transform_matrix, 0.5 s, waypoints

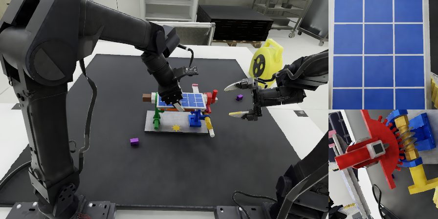R 325 -195 154, 28 85 -45, -32 -36 -88, 88. L 311 -20 164, 4 -51 -86, -100 -2 -3, 80. Camera -155 38 522, 76 -1 -65, 2 -100 4
right matrix: 0.905 -0.318 0.283 0.325 -0.391 -0.357 0.848 -0.195 -0.169 -0.878 -0.447 0.154; gripper: 0.088
left matrix: -0.001 -0.999 0.037 0.311 -0.859 -0.018 -0.512 -0.020 0.513 -0.032 -0.858 0.164; gripper: 0.080

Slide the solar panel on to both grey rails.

right matrix: 0.904 -0.320 0.282 0.325 -0.391 -0.358 0.848 -0.195 -0.171 -0.877 -0.449 0.153
left matrix: 0.002 -1.000 0.027 0.327 -0.857 -0.016 -0.515 -0.020 0.515 -0.022 -0.857 0.165; gripper: 0.039
